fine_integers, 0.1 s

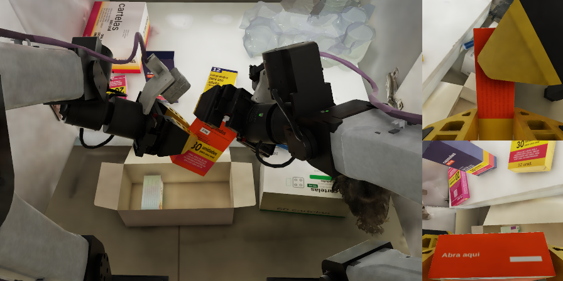R 265 -5 257, 51 59 -63, 0 -73 -69, 77. L 244 52 250, 11 -84 -53, -87 -34 36, 26. Camera -89 3 711, 57 2 -82, 2 -100 -1
26511,-530,25722,-23167,2531,-6312,7691,24362,5153,24955,19461,-10659,7274,2606

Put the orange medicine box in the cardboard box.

26526,-543,25731,-23169,2538,-6325,8886,24361,5153,24954,19462,-10655,7271,2292
